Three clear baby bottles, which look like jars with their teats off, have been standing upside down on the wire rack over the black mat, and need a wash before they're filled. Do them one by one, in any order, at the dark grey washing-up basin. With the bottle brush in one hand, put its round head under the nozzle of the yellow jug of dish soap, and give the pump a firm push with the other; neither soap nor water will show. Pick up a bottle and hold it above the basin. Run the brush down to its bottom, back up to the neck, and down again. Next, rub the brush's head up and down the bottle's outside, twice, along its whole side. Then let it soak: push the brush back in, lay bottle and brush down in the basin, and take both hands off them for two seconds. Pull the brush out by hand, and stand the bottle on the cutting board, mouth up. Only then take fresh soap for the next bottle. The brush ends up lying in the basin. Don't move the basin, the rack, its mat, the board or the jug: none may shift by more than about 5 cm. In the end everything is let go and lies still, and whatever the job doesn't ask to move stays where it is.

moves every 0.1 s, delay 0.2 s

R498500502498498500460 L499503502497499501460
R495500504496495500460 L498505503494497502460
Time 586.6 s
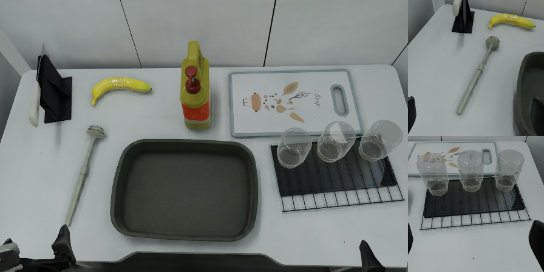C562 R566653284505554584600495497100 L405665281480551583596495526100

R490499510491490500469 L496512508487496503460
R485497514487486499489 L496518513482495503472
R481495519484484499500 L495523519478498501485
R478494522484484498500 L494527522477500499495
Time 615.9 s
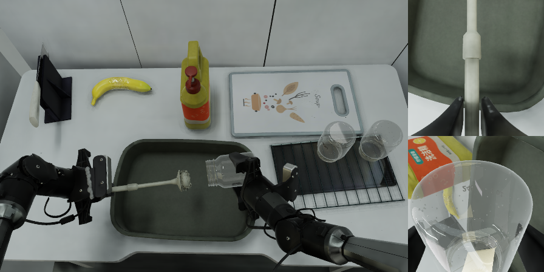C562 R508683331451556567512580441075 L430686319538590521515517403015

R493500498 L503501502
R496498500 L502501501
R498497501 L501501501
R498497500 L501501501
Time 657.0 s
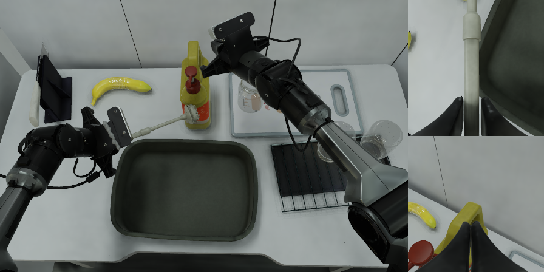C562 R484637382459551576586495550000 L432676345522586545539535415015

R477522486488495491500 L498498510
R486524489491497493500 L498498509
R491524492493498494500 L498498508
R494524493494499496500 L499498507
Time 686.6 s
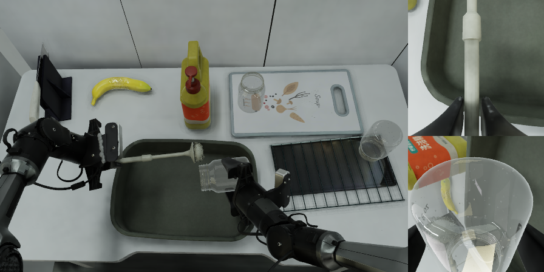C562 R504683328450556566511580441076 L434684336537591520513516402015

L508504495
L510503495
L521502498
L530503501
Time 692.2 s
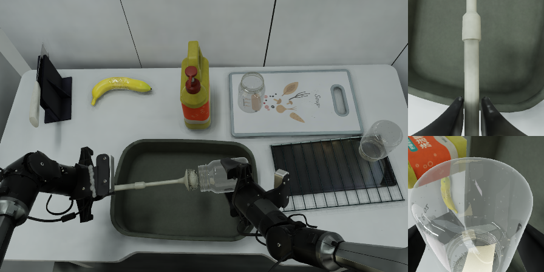C562 R504683328450556566511580441076 L431686320537591520513516402015

L501502502
L500501502
L499502502
L499502501
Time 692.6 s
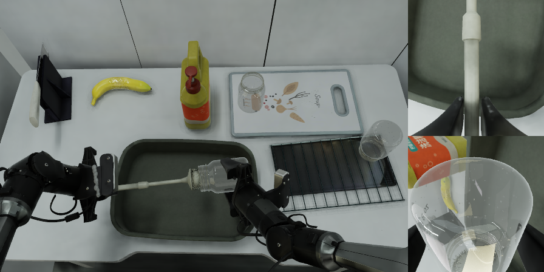C562 R504683328450556566511580441076 L432686320537591520513516402015

L499502502
hold
hold
hold
hold
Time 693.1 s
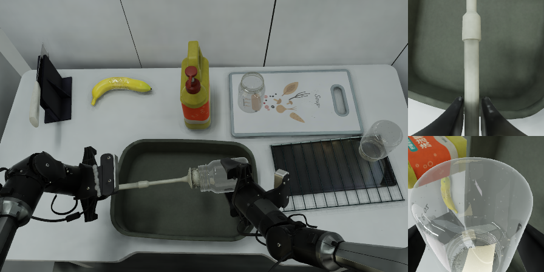C562 R504683328450556566511580441076 L432686321536591521514517402015

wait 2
L502499501499500501490
L505498503
L508497504
L509497505
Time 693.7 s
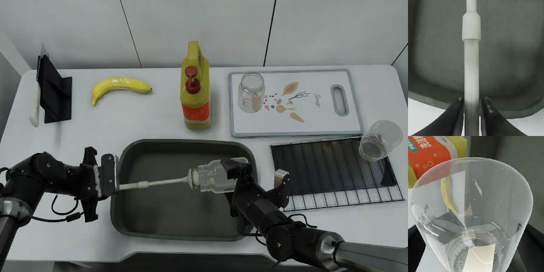C562 R504683328450556566511580441076 L432686320535591520513516402015

L506497505
L506498505
L507498504
L507498504
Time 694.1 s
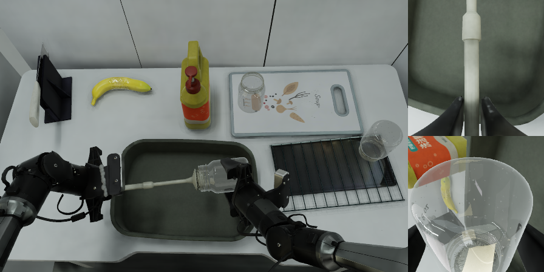C562 R504683328450556566511580441076 L435686320535592520513516402015

L506498504
L506498504
L504499504
L502498504
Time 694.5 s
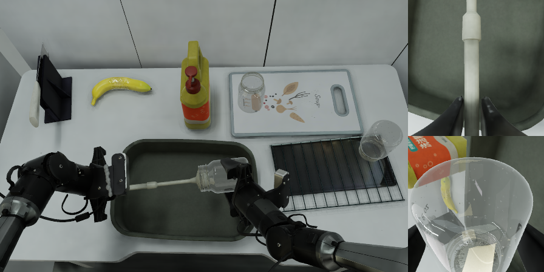C562 R504683328450556566511580441076 L437686320535592520513516402015

L500498504
L500498504
L500499504
L500499504
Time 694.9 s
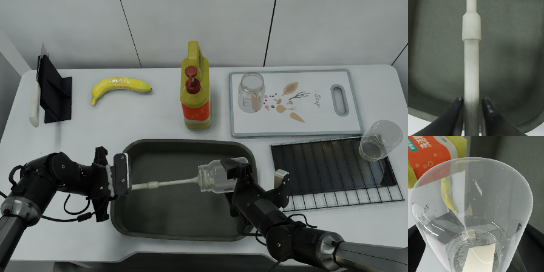C562 R504683328450556566511580441076 L437686321535592520514516402015

L500499503
L500499502
hold
hold
hold
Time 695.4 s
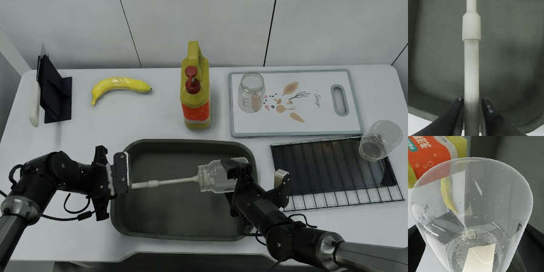C562 R504683328450556566511580441076 L437686321535592520514517402015

hold
L504500501
L508500501
L518500502
L525500503
L531499504
L534499505
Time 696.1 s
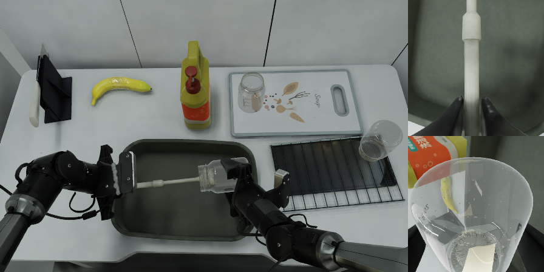C562 R504683328450556566511580441076 L442686322535592520512517402015

L534499505
L533500505
R500502501497500501490 L524503505
R499504502493499501490 L517506504500498499490
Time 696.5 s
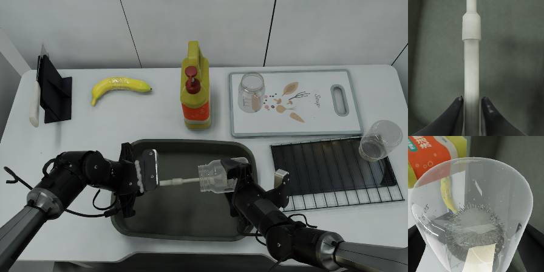C562 R504683328450556566511580441076 L454686323534592520512516402015

R498510504486499502490 L507513504499497498490
R498515505481498502490 L502518504498497498490
R497518504477498501490 L498523503497498497490
R498521503475497500490 L497526500496498497490
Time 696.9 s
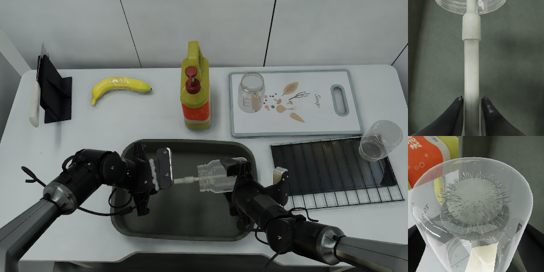C562 R503686329448562559510573432076 L458689324535591520515516402015

R497522503474497498490 L496526500496498497490
R498522503474497497490 L496526500495498497490
R498522502474497496490 L496525500495498497490
R499522501474497494490 L497525500496498497490
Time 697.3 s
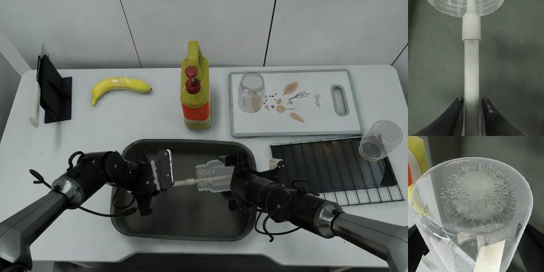C562 R502694332446575538513552416076 L457697325537591516516511402015

R499521500475496493490 L497524500496498497490
R499521500475496492490 L497524500496497496490
R499521500476496491490 L497524500495497496490
R499521500476496490490 L497524500495497496490
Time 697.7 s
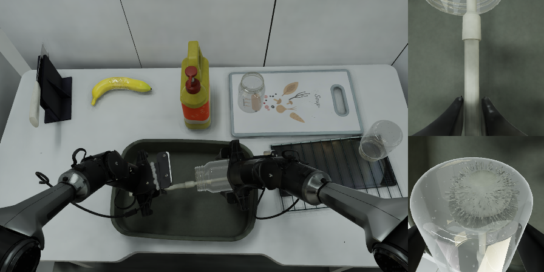C562 R500701334450585515519527406076 L456705326540591513518506402015

R500520498482498492490 L498523498495498496490
R501519496487499494490 L499522497496498496490
R502516496493500497490 L499518495496498497490
R502514497495500498490 L499515495497498497490
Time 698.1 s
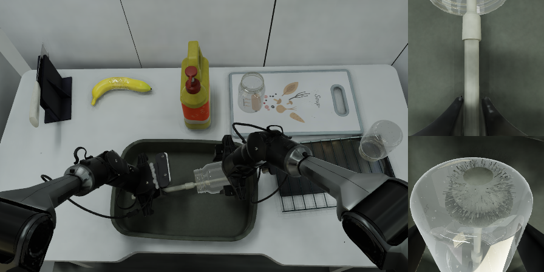C562 R500708335457590496525507403076 L456713326543590510520501402015

R502508497497501499524 L499508495497499498525
R501505497498501500524 L499505494498500499525
R501505497498501500519 L499502494498500500520
R502505496 L499502494
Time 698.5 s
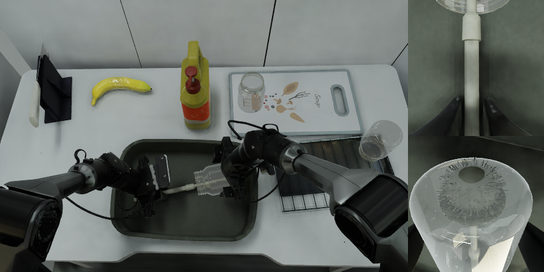C562 R500710335458591494525505403096 L456717327544589509521499402036

R504500496 L497498494
R506495497 L495495494
R510485497499498499500 L491486493
R513475497500496498500 L489477492
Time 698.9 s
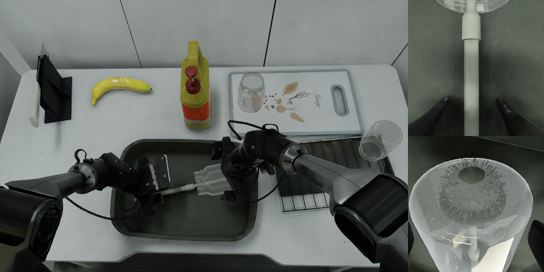C562 R500710335458591494525505403098 L455716327544589509522499402038

R511474497504490497500 L487471491
R508478498508486496500 L487470492
R505486499507488497500 L491478494
R503490499508486496500 L494483496
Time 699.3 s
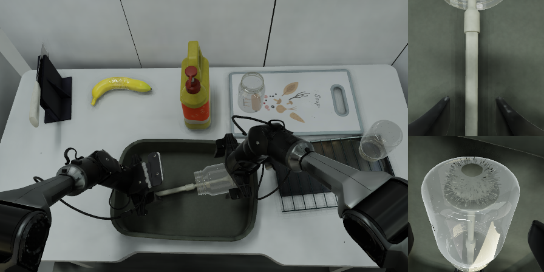C562 R502705335460592493531506405098 L452710326544589509522499403038

R501490497509483495500 L496487496
R500489497510480494500 L497490497
R500488497511479494500 L498492497
R500489497511478494500 L499495498
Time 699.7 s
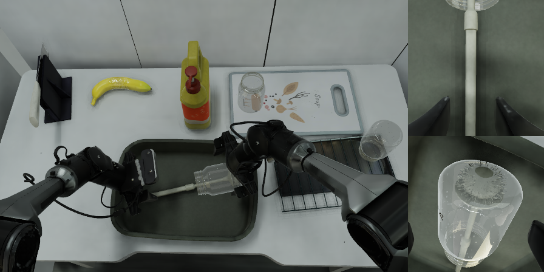C562 R502701336466594496548513413098 L450706325544589508522498402038

R500489497511478494500 L500495498
R500489497511478493500 L500495498
R500489498511479493500 L500496498
R500490498511479493500 L500497499
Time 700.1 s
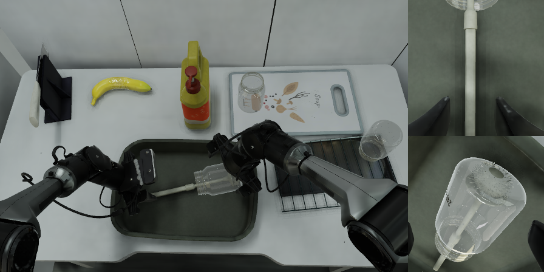C562 R500698336473596500567518429098 L449705325544589508522498402038

R500490498511478493500 L500498499
R500490498511478492500
R500489498511478492500
R500489499511479492500
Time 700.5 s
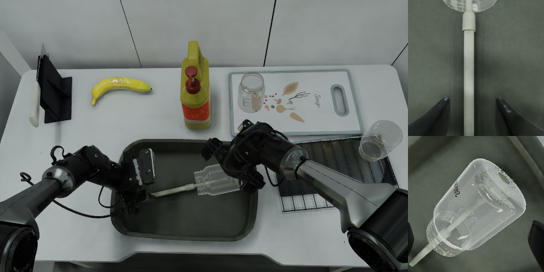C562 R498695336481598505583519448098 L449704324544589508522498402038

R500489499511479492500
R500489499510479492500
R500489499510479491500
R500491499508483493500
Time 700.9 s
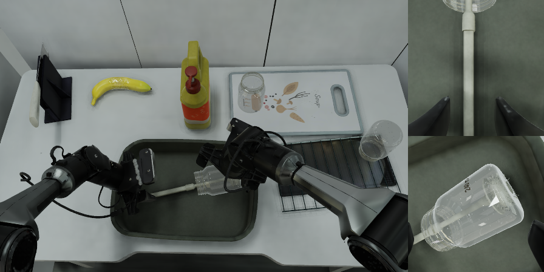C562 R496693335487599511593516468098 L449704324544589508522498402038

R500492499506488495500
R500493499507472492500
R500494499509454488500
R500494499511439485500
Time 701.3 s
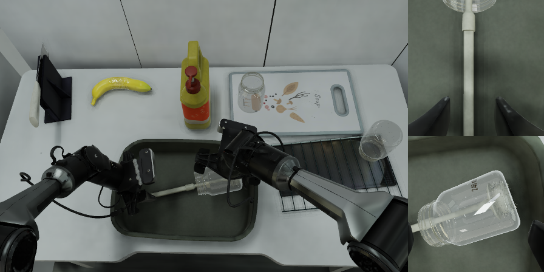C562 R494691334492598516599510490098 L449704324544589508522498402038

R500495499512435485500
R500495499512434484500
R500495499512433484500
R500496499512433484500
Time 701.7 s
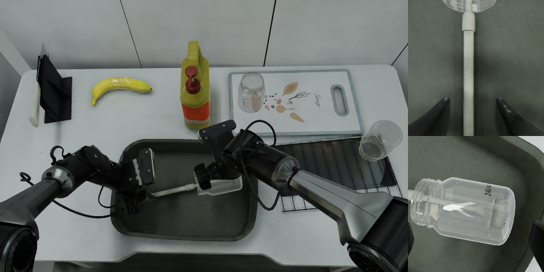C562 R491691331494598521588495548098 L449704324544589508522498402038

R500496499511433484500
R500496499511433484500
R500496499511434484500
R500496499508455490500
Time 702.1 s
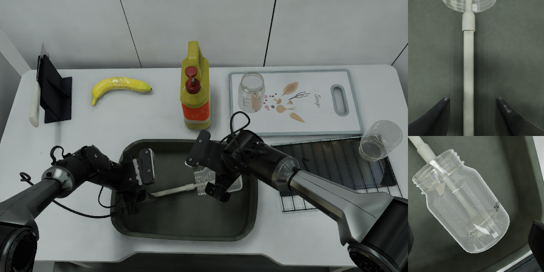C562 R491693324492596527521475595098 L449704324544589508522498402038

R501496499505476495500
R501496499502492499500
R501496500
R501496500
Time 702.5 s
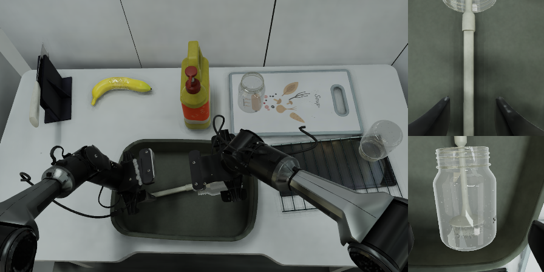C562 R492693321489595528481470594098 L449704324544589508522498402038

R500497499
R500497499
hold
hold
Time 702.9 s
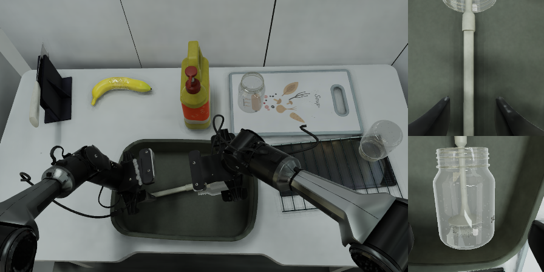C562 R492692321489595529480469593098 L449704324544589508522498402038

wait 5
R500504500499501497500 L502504502499500499500
R499507500499501495500 L504507504497500499500
R497514500498502488500 L507514507495500498500
R495521501498503483500 L510520508493500497500
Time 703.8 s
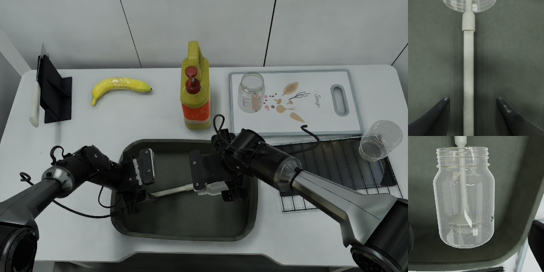C562 R493692321490595529480470593098 L450705325545589507522497402038

R496529502499503481500 L511520506494501497500
R499535503500504481500 L510518504496501498500
R501536505500503487500 L509516502
R502534506500502492500 L509516501
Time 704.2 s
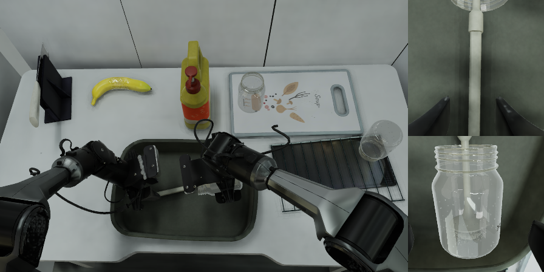C562 R491701322508596527477475594098 L452711327546589502523490403038

R502527506500501497500 L508517502
R501522506 L508518501
R501518505 L507517500
R503516505 L506515498
